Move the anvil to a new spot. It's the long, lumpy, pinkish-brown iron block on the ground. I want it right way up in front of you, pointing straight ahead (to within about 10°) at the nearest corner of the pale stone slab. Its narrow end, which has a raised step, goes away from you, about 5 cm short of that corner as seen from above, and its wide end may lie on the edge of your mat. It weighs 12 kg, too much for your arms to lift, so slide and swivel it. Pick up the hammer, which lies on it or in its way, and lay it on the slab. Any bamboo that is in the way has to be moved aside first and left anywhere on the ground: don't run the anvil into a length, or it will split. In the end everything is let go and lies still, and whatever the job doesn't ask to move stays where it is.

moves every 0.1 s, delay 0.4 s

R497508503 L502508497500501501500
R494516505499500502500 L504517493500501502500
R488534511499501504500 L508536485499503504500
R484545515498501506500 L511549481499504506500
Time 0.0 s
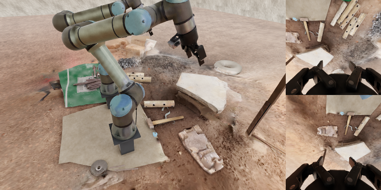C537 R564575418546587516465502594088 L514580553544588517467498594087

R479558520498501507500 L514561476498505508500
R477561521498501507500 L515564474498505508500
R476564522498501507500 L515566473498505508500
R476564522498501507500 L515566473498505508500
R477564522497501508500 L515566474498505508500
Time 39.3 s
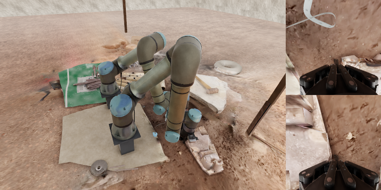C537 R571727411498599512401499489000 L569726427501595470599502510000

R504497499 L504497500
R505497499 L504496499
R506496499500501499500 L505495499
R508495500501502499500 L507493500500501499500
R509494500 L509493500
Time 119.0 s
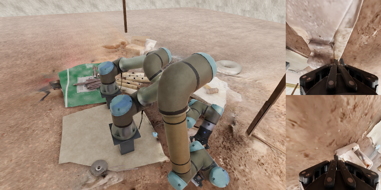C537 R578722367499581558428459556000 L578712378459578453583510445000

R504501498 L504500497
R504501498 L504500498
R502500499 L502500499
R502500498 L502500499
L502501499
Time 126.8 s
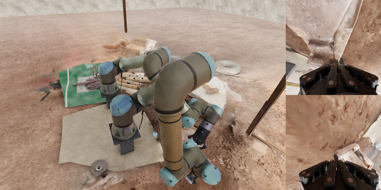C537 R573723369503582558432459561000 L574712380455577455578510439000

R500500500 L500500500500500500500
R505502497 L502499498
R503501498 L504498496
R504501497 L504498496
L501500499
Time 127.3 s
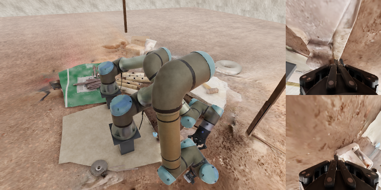C537 R572722369504582558433459562000 L574713381454577456577511438000

R502500498 L502500499
L501500499
hold
hold
hold
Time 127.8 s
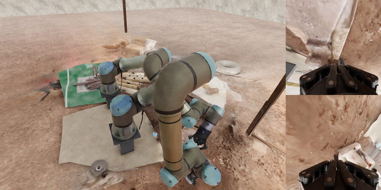C537 R574723369503581558433459562000 L575712380454577456577510437000

hold
R497502501 L499499500
R494504502 L497499501501499500500
R494504503 L497500501
R496502502 L498499501
R498500502 L499499501
R498499502 L498499502
R498499502 L498498501
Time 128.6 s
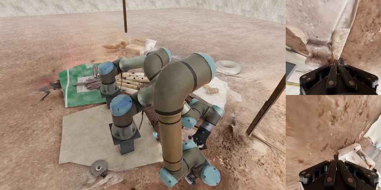C537 R573723369503581558433459562000 L575712380454577456577511438000

R498498502 L498497501
R497498502 L498497501
R496498503 L498498501
R495498504501501501500 L497499502500501500500
R494498504 L496499502
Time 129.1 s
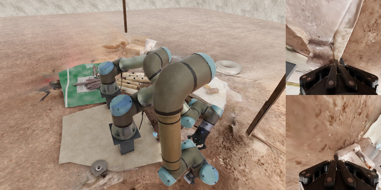C537 R572724370504582558433459562000 L574713381454577456578511438000

R493498505501502501500 L495499503500502501500
R493498505 L495500503
R493498505500502501500 L495500503500502501500
R494499505 L495500503
R493499506501502501500 L495500503500502501500
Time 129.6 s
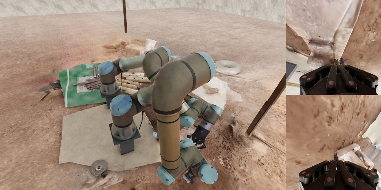C537 R571723370504582558433459562000 L573712381454577456577510437000

R493499506 L495501503
R500500500500500500500 L500500500500500500500
L500500500
R506502496 L505500497
R504501497 L504500497
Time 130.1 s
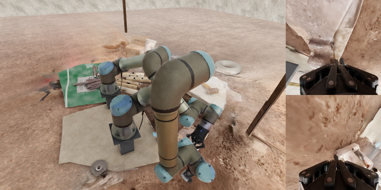C537 R570722371505582557435459564000 L572711382453577456576510435000

R504501497 L504500497
R501500499 L501501499
R501500498 L502501499
R501500499
hold
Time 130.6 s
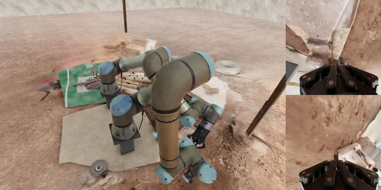C537 R571723370505582557435460564000 L573711381453577456576510436000

hold
hold
hold
R498502501 L498502500500501500500
R495503503501500501500 L496503501501502500500
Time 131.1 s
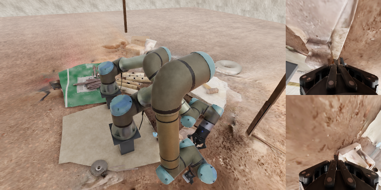C537 R571723369505582557435460564000 L573711381453577456576510436000

R494503503 L496503501
R496501502 L497501502
R497500502 L498500501
R498499502 L498500502
R498499503 L499497501
R499498502 L498496501
R497498502 L498497501
R496498503500501500500 L497498502500501501500
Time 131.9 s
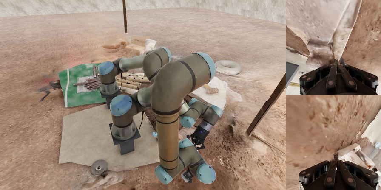C537 R570723371505581558435458564000 L572713382452577458575511435000

R494498504 L496498503
R493498505501502501500 L494498504500502501500
R493498506501502501500 L494499504499502501500
R492498506501503501500 L494500504500503501500
R492498507 L494500504500503502500
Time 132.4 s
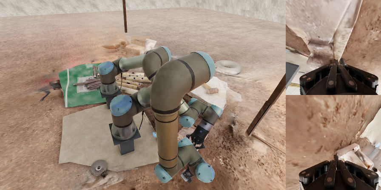C537 R569723371506582558435459564000 L571712382452577458574510434000

R492498507500502501500 L494500505
R492498507500502501500 L494500504500502501500
R500500500500500500500 L500500500500500500500
R500500500
L502500498
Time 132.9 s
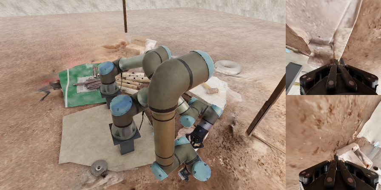C537 R567722372507582557437459566000 L570712384450576459572511431000

R502499497 L502498498
R501500499 L502499498
L501500498
R502500498 L502500498
L501500498
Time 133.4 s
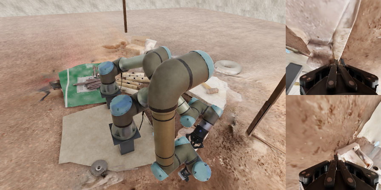C537 R568722372508582557438459566000 L570712383449576459572510431000

hold
hold
hold
hold
R498503501 L499501501
